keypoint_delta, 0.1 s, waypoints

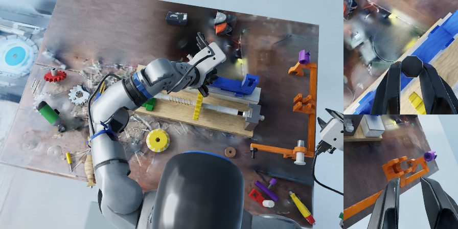R 354 702 226, -32 52 79, 49 -62 61, 23. L 105 746 353, 59 72 37, 54 -1 -84, 18. Camera 859, 0 95 31, 100 0 0

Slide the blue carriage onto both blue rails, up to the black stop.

R501499501500497502495503497 L490501502492500512508499487
